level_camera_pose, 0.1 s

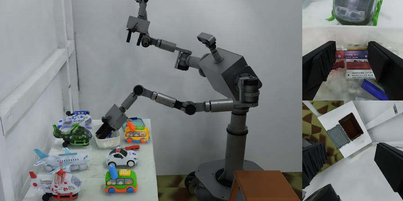R -121 393 2238, -28 95 -13, -86 -19 47, 72. L -252 728 1485, -64 73 -24, -34 0 94, 49. Camera 766, 0 34 94, 100 0 0
R470598809472595487414481547072 L437682621436573476466500594049

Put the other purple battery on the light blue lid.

L442675627438575477466501594045
